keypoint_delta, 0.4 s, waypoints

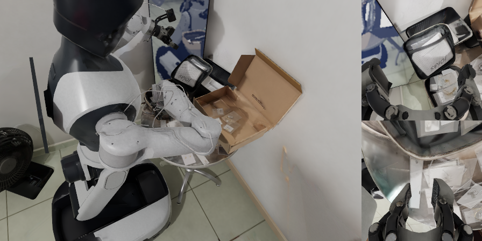R -86 959 740, -5 98 19, 98 1 19, 37. L -29 712 1066, 80 58 16, 20 -1 -98, 120. Camera 1032, 0 80 60, 100 0 0

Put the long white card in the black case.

R487543455501503495511503485
